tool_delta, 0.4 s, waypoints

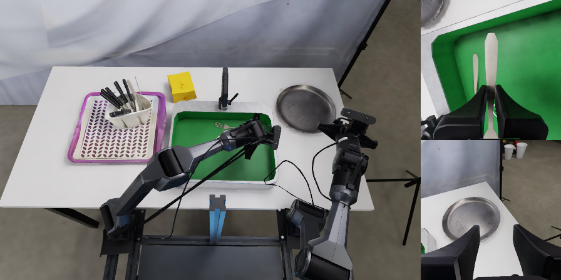R 417 686 419, 37 50 78, 91 -1 -42, 39. L 155 855 463, 14 91 40, -23 42 -88, 10. Camera 974, 0 88 47, 100 0 0

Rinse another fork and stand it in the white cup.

R501499500500500500501 L503459486536489476490
